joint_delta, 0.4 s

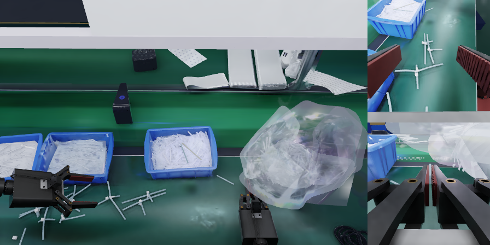R joints -78 87 42 -103 -59 74 82, 521 -141 57, 97 3 -25, 3 -100 2, 3. L joints 85 73 -112 -106 -77 79 51, 429 335 142, 27 -78 -57, -94 -33 0, 79. Camera 27 46 973, 63 3 -78, 4 -100 -1

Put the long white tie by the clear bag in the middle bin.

R745780555872464686564498 L500500500500500500500502
